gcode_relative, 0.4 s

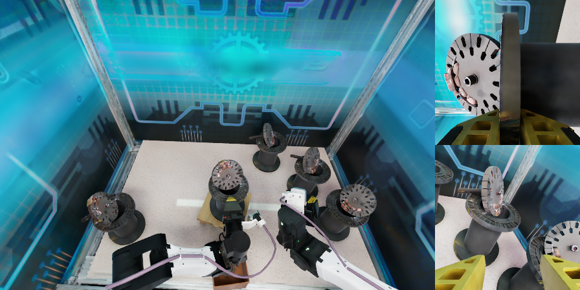R 307 -255 245, 84 -53 -12, -43 -77 47, 41. L 292 6 226, 99 12 0, 0 -1 -100, 13. Camera -59 43 895, 68 3 -73, 5 -100 1

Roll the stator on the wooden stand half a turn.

T1 G91 G1 X1.8 Y72.2 Z42.8 A31.7 B-6.1 C2.4 S41.4
T2 G91 G1 X0.0 Y-0.8 Z-0.2 A0.0 B0.0 C0.0 S0.0
